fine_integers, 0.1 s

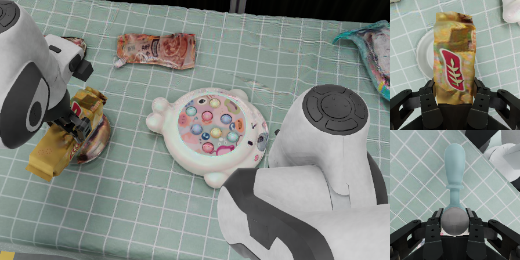R 344 -138 112, 0 0 -100, -72 69 0, 34. L 387 271 111, 0 0 -100, -28 -96 0, 52. Camera 115 -31 840, 40 8 -91, 19 -98 0
34416,-13786,11190,-12310,28894,2,3402,38716,27132,11130,-31088,4442,67,5160

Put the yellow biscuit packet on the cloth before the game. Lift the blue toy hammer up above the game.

34625,-13797,11395,-12343,28877,10,1,38715,27240,11324,-31072,4447,47,5126
